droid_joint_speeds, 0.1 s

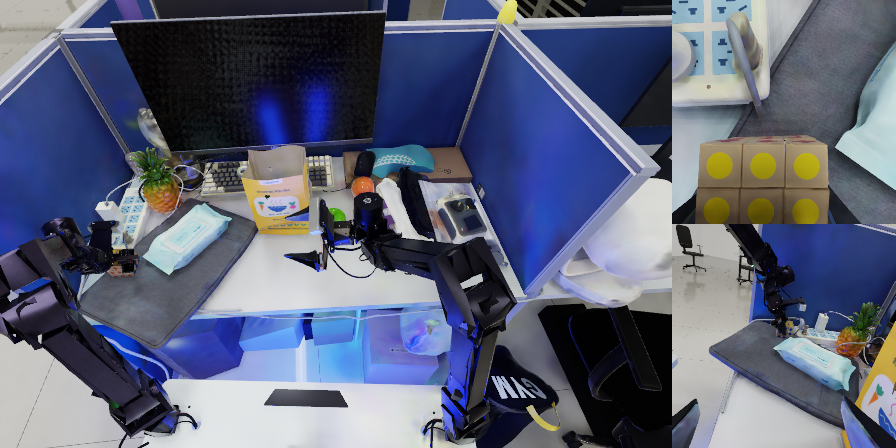R joints 29 106 62 37 -64 -20, 332 55 219, -4 100 -6, 98 5 19, 87. L joints 37 105 67 -25 16 29, 359 528 51, 48 5 -88, 10 -99 0, 56. Camera -118 -59 818, 63 1 -78, 2 -100 0

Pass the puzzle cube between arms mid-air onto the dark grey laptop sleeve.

[0.00, 0.00, 0.00, 0.00, 0.00, 0.00, 0.00, 0.00, -0.01, -0.01, 0.00, -0.02, 0.01, 0.75]
